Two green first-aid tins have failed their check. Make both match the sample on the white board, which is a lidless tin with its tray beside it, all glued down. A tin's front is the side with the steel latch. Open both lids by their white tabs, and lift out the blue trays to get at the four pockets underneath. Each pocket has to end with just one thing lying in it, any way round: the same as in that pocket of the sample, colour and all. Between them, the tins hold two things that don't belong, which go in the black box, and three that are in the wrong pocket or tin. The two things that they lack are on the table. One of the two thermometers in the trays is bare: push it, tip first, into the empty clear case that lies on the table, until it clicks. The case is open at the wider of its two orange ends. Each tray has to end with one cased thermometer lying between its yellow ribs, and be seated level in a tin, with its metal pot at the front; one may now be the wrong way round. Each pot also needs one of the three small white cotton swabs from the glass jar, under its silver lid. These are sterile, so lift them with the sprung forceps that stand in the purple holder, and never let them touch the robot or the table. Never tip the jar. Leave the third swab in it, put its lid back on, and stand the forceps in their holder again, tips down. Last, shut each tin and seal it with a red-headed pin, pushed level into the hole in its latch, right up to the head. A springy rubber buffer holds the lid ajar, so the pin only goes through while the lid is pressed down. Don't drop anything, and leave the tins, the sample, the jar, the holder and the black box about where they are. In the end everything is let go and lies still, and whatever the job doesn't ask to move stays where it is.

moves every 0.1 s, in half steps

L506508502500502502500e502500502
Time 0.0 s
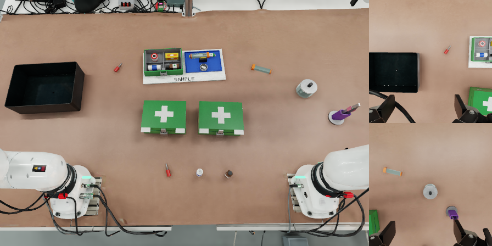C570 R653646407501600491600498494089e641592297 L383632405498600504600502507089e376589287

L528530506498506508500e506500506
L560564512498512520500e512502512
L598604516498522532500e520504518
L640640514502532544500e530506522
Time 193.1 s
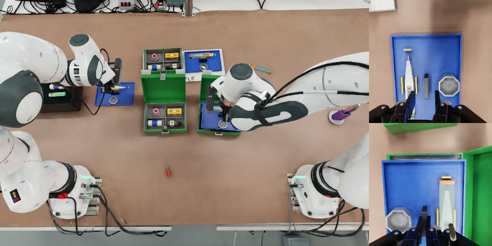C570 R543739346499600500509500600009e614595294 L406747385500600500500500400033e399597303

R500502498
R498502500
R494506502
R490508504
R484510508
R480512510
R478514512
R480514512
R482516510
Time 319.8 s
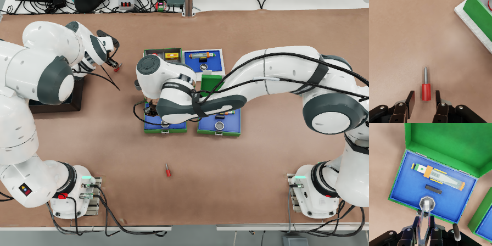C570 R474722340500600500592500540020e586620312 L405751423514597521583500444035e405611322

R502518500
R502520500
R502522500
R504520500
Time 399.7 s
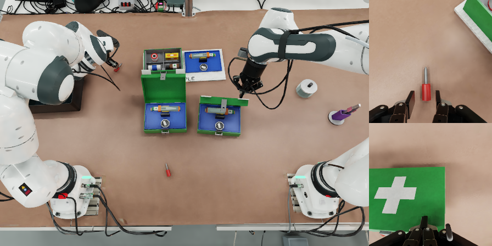C570 R559717356481590461598514485000e625593296 L405751423514597521583500444035e405611322

R504556420502504508500
R502558432502502510500
R502560440504500510500
R504560446504500510500
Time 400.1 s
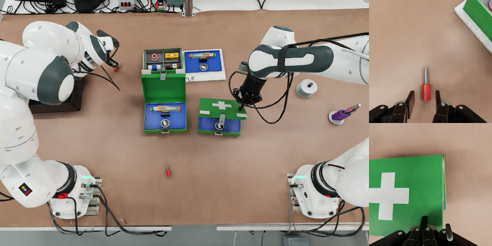C570 R559725346476588459597517481000e625592294 L405751423514597521583500444035e405611322

R502560452504500510500
R502560456504500510500
R502558466504500508500
R504560476504498506500
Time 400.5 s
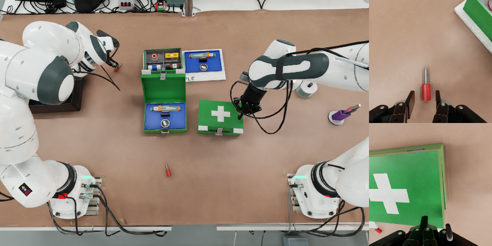C570 R559732339471586458595521478000e625592294 L405751423514597521583500444035e405611322

R502556486506498504500
R502554492506496502500
R500552496506496502500
R500550496506496500500
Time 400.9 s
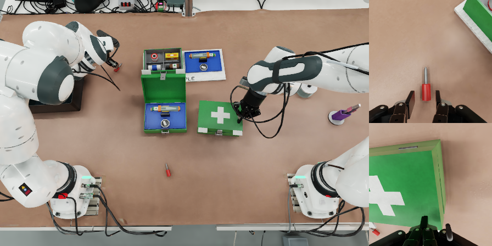C570 R559737337470585458595523477000e623593295 L405751423514597521583500444035e405611322

R500548498506496500500
R500548496506494500500
R500540498508494500500
R502538500508494498500
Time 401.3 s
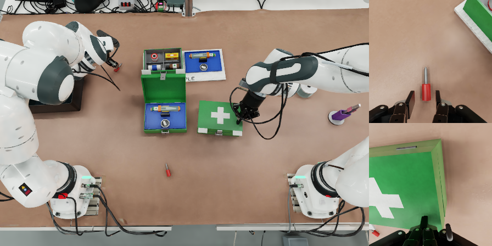C570 R559739336469585458594524477000e621594296 L405751423514597521583500444035e405611322

R504538500508494498500
R504538500508494498500
R506538500506494498500
R506538500506494496500
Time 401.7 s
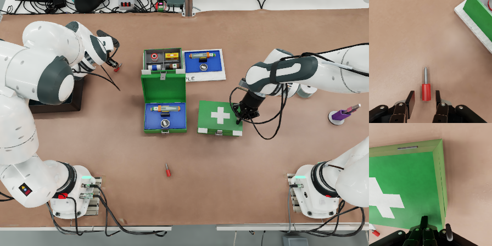C570 R558739336468585458594524477000e621594296 L405751423514597521583500444035e405611322

R506538500506496496500
R506538500506496496500
R506544500506496496500
R506550498506496496500
R506550498506494496500
R506550500508494496500
R508546500508494496500
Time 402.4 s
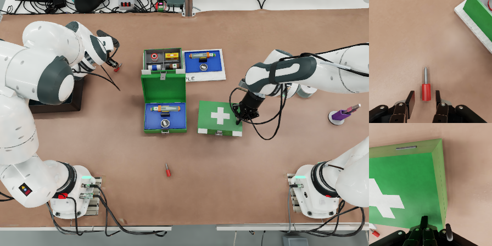C570 R558740336468585458594524477000e621594297 L405751423514597521583500444035e405611322

R508544500508494496500
R508544502508494496500
R508544502508494496500
R508544502508494496500
R508544502508494496500
R508544502508494496500
R508548502508494496500
R508554502508494496500
R508554502508494496500
R508552502508494496500
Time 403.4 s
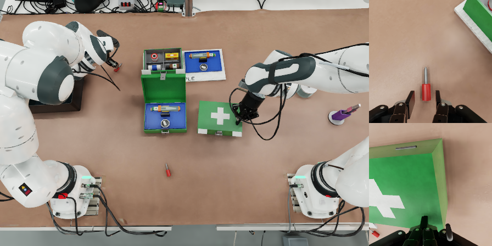C570 R558740336468585458594524477000e620594297 L405751423514597521583500444035e405611322

R508550502508494496500
R508550502508494496500
R508550502508494496500
R510550502508494496500
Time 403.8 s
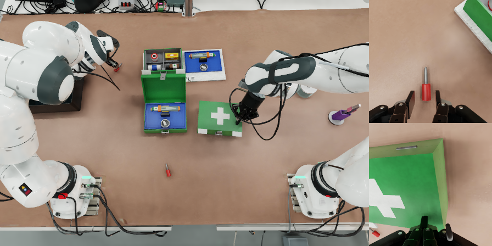C570 R558740336468585458594525477000e620594297 L405751423514597521583500444035e405611322

R510550502508494494500
R510550502506494494500
R510550502506494494500 L500506500500496500500
R510550502506494494500 L500512500500492500500
R510550502506494494500 L500514502500492500500
R510550502506494494500 L502516502502492498500
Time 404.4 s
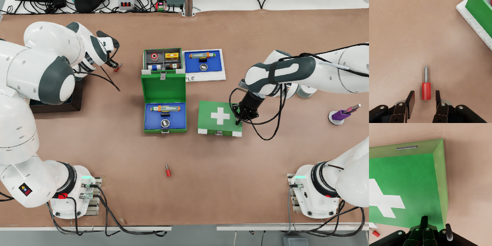C570 R558740336468585458594525477000e620594297 L404752422513597521584500445035e406612323

R510550502506494494500 L504516504502492498500
R510550502506494494500 L506514506502492498500
R510550502506494494500 L506512508502494498500
R510550502506494494500 L504510510504494498500
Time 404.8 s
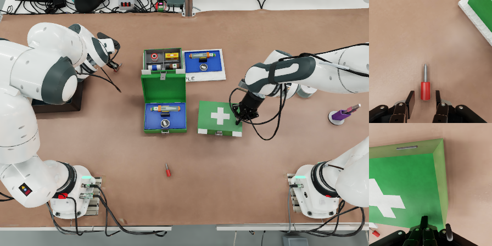C570 R558740336468585458594525477000e620594297 L404754422513597520585500447035e407613323

R510550502506494494500 L504510510504496498500
R510550502506494494500 L504512508
R510550502506494494500 L504514508
R510550502506494494500 L504514510
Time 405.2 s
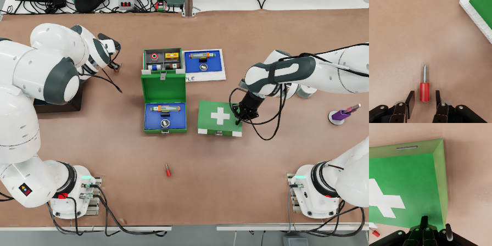C570 R558740336468585458594525477000e620594297 L404756422512597521585500448035e407613324

R510550502506494494500 L502514510
R510550502506494494500 L502514510
R510550502506494494500 L502512510
R510550502506494494500 L502510510
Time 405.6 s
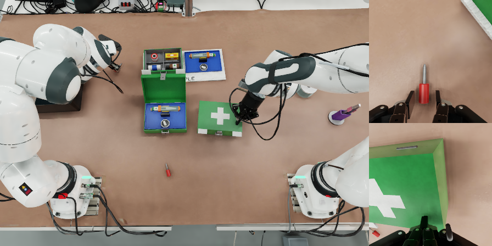C570 R558740336468585458594525477000e620594297 L405758422512597521586500448035e408615325

R510550502506494494500 L502510510
R510550502506494494500 L502506510
R510550502506494494500 L500504510
R510550502506494494500 L500502510
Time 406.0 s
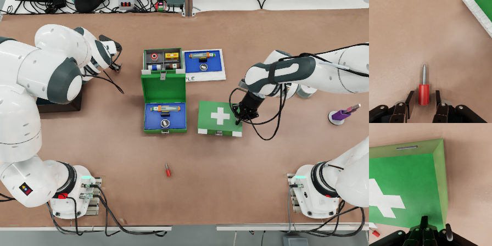C570 R558740336468585458594525477000e620594297 L405759422512597521586500449035e408615325

R510550502506494494500 L500502508
R510550502506494494500 L502500508
R510550502506494494500 L502502508
R510550502506494494500 L502500508
R510550502506494494500 L502500508
R510550502506494494500 L502500508
R510550502506494494500 L502502508
R510550502506494494500 L502502508
R510550502506494494500 L500502506
R510550502506494494500 L500500506
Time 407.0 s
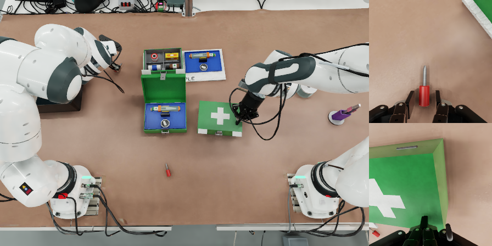C570 R558740336468585458594525477000e620594297 L405759422512597521586500448035e408616326

R510550502506494494500 L500500504
R510550502506494494500 L500500504
R510550502506494494500 L500500504
R510550502506494494500 L500500504
R510550502506494494500 L500500504
R510550502506494494500
R510550502506494494500
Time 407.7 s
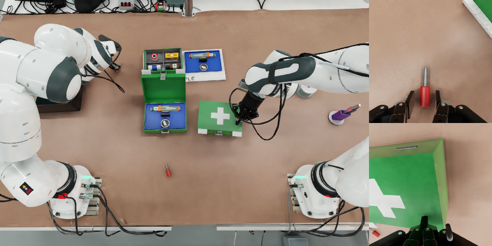C570 R558740336468585458594525477000e620594297 L405759423513597522586500448035e407616326

R510550502506494494500
R510550502506494494500
R510550502506494494500 L502500500500500500464
R510550502506494494500 L502500500500500500464
